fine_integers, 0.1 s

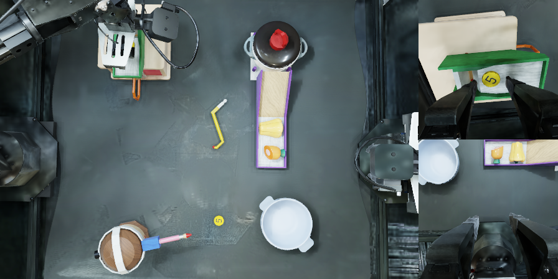R -5 -296 253, -1 34 -94, 100 0 -1, 36. L 244 171 158, 2 -1 -100, -100 6 -2, 36. Camera -3 1 854, 6 -1 -100, 0 -100 1
-523,-29560,25326,-20289,-20312,-3511,3575,24429,17100,15757,-21435,22864,-226,3599

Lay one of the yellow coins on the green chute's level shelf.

-523,-29556,25341,-20288,-20308,-3530,3500,24432,17115,15732,-21442,22863,-222,3750
